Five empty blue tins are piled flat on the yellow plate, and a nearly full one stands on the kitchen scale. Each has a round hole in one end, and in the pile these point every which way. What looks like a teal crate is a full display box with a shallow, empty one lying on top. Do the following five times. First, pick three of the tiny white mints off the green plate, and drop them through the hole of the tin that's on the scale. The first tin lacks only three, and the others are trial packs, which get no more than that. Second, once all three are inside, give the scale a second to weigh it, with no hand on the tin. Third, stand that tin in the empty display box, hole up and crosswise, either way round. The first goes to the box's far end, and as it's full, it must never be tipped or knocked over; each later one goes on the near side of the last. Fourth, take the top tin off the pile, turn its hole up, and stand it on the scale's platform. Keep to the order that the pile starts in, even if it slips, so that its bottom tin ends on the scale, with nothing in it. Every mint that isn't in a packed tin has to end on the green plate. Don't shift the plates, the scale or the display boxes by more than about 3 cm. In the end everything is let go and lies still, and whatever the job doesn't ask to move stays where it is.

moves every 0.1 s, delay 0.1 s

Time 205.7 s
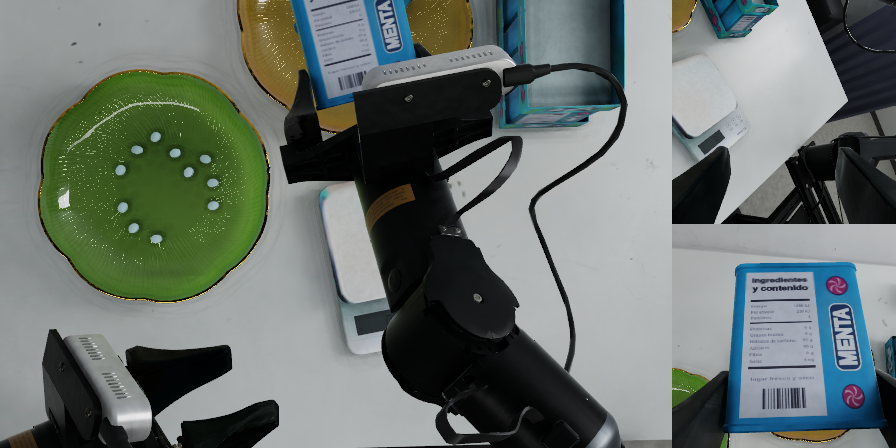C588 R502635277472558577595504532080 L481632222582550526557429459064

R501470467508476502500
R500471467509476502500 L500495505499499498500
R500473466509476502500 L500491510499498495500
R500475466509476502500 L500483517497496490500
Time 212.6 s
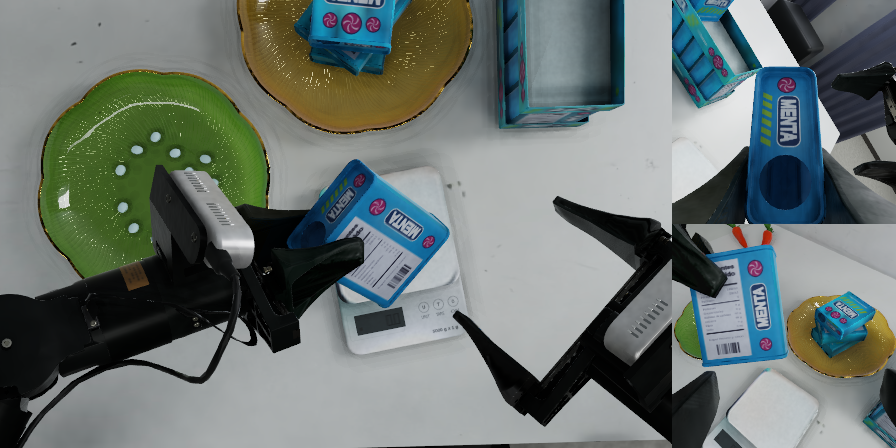C588 R529634246436551558568502573099 L499637249588539527547433443034

R524533517491517495500 L510529495516515513500
R523533517491517495500 L509528496516515513500
R523534516491516494500 L509528497517514513500
R523534516491516494500 L508528499517514513500
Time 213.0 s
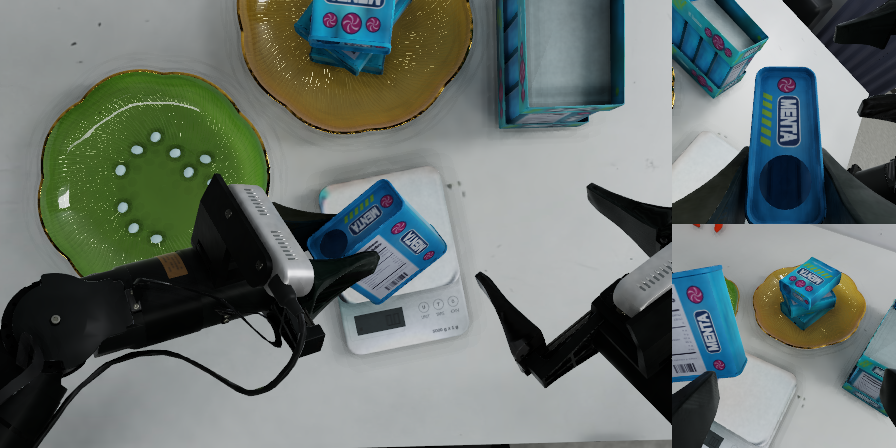C588 R537644251452561563582505557099 L502648247584550519545453424034

R523534516492516494500 L508529500517513513500
R522534517492516494500 L508529501517513514500
R522533517492516494500 L508529501518513514500
R520531516493515494500 L508528501517512513500
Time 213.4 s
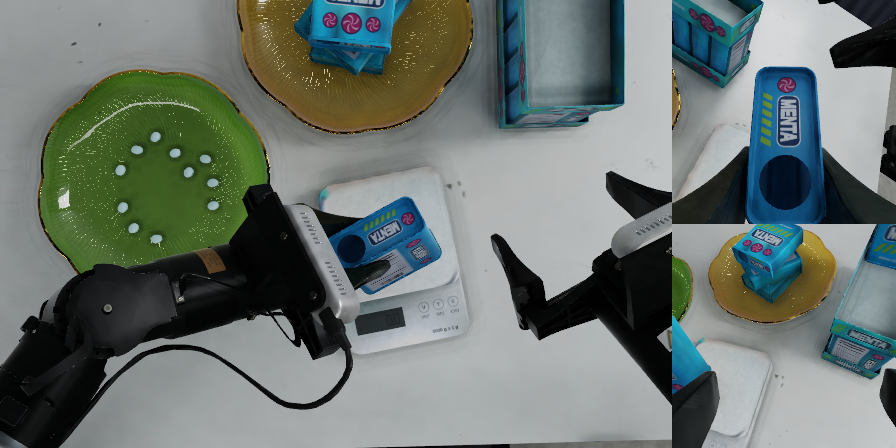C588 R542653255465569563590506544099 L504656246579559516539471413034

R515523511495511495500 L506520502512509509500
R513519510497509496500 L505517503510507507500
R511516509497507496500 L504516503510507507500
R510516509497507497500 L504516502510507507500
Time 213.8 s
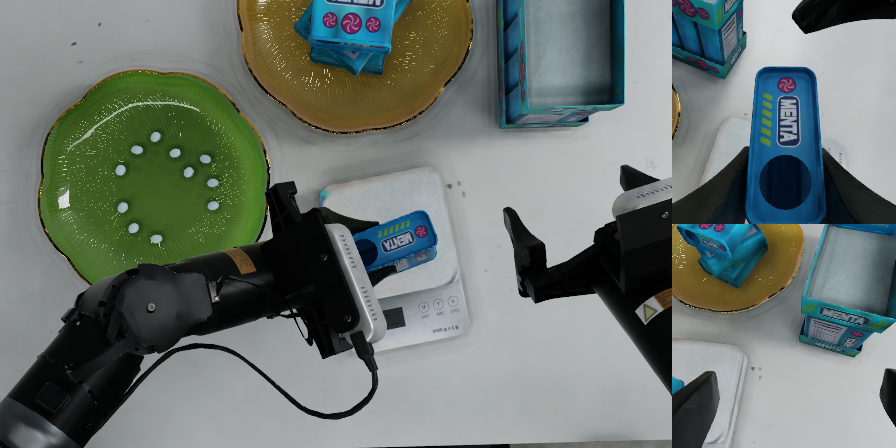C588 R546660258475575562595505532099 L506663245575565515532484407034

R509513507498505497500 L504514502509506506500
R507509507499504497500 L503512502506504504500
R505507506500503497500 L502510502505503503500
R504506506500502497500 L502511502504503503500
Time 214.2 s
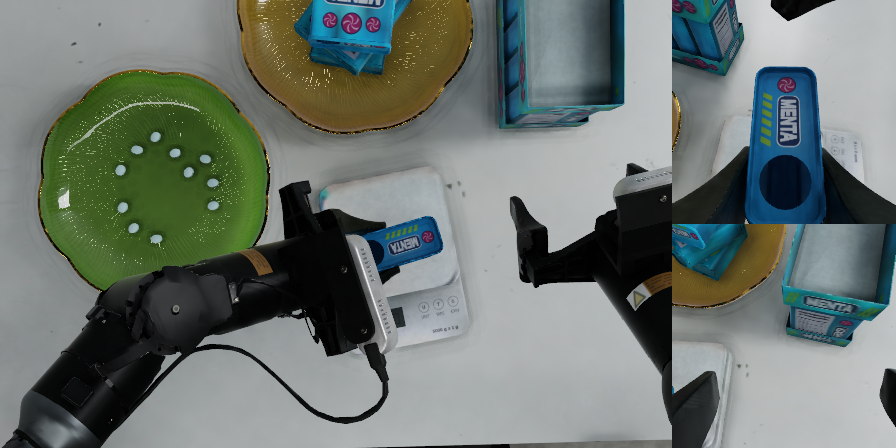C588 R549664259481578560596504526099 L507667246572568516527493404034

R504505507501502498500 L502511501503502503500
R504505507501502498500 L502512500503502503500
R503503506 L501510500502502503500
R502502505 L500508500
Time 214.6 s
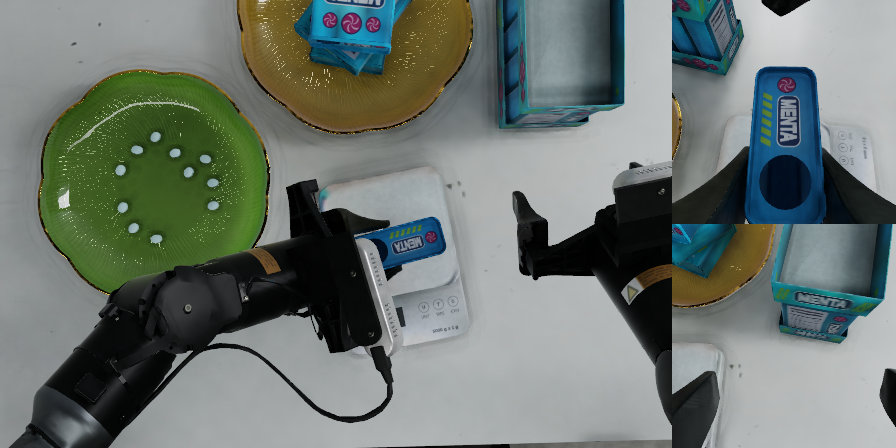C588 R550666260483578560597503523099 L507669246570569516525498403034

R501501504 L499506500
R501500504 L499504500
R501500504 L499504500
R501500503 L499503500
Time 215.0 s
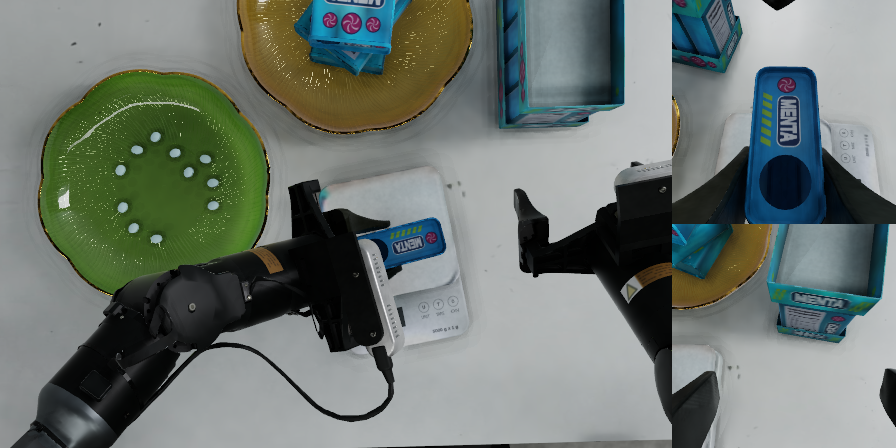C588 R550666260484578560597503523099 L507670246570570516524498403034

R500500503 L500502500
hold
hold
hold
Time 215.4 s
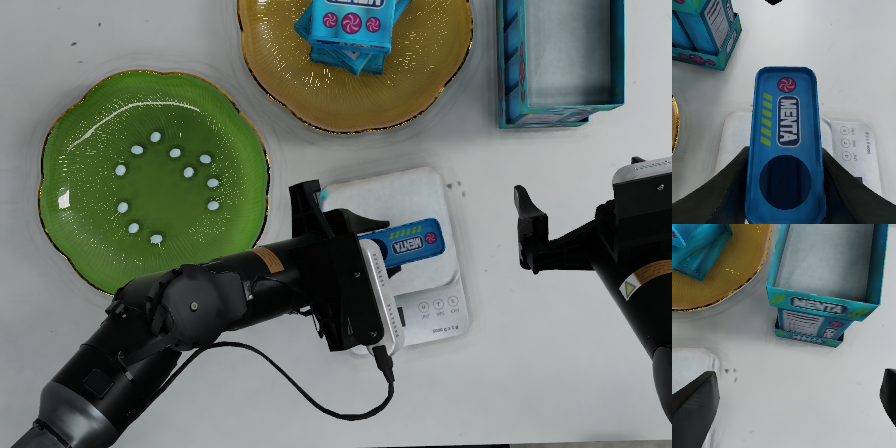C588 R550666261484578561597501524099 L507671246570570516524498403034

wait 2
L500506501
L501513501501500499500
L501516501
L501516501
